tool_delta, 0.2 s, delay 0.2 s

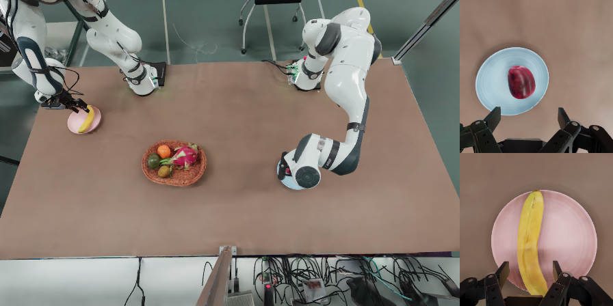R -906 982 642, 12 99 -7, -99 12 7, 68. L 316 891 263, 28 89 36, 15 -41 90, 85. Camera 1050, -2 94 35, 100 3 0

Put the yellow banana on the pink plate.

R505483425504505502501 L500500500
